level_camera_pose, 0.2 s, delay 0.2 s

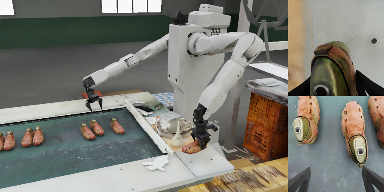R -350 779 1836, 35 85 -38, -87 15 -46, 74. L 322 795 1360, 6 99 14, 41 10 -91, 54. Camera 865, 0 34 94, 100 0 0
R413695709535585462413515454074 L580699590506599514541510409054

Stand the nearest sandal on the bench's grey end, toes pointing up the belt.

R408700703519588456413494450074 L584706592508598520536516408014
